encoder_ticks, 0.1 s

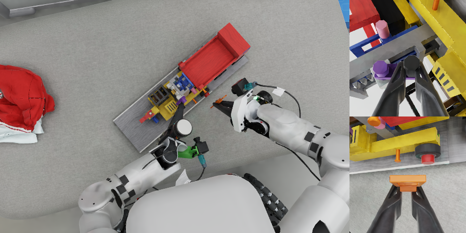R joints -53 -56 84 0 92 0 5, 295 -135 83, 50 59 -63, 43 -81 -40, 9. L joints -46 13 -81 13 48 -13 38, 300 -39 80, 80 -44 -41, -22 43 -88, 10. Camera 204 9 1023, 9 -3 -100, -22 -97 1
1448,1405,3003,2044,3095,2046,2109,9,1528,2194,1129,2198,2596,1906,2477,10

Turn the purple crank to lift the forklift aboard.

1448,1405,3003,2044,3095,2046,2109,0,1532,2202,1130,2182,2597,1904,2485,0
